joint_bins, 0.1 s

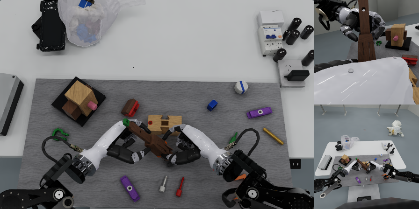R joints 41 -37 16 109 -54 -21 -26, 344 -10 172, -1 98 -18, 98 -2 -20, 38, tips -56 110 186, -62 171 204, -63 120 151, -83 124 141, -103 129 132. L joints -41 36 -5 -106 46 35 0, 351 31 208, 1 -100 -7, 99 2 -11, 38, tips 36 110 188, 38 183 198, 43 127 147, 64 131 139, 85 135 132. Camera 150 3 977, 36 1 -93, 2 -100 0

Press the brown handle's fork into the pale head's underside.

128 128 128 128 128 128 128 0 128 128 128 128 128 128 128 128 128 128 128 128 128 128 128 134 126 119 128 136 124 134 108 128 128 128 128 128 128 128 128 128 128 128 128 128 128 128
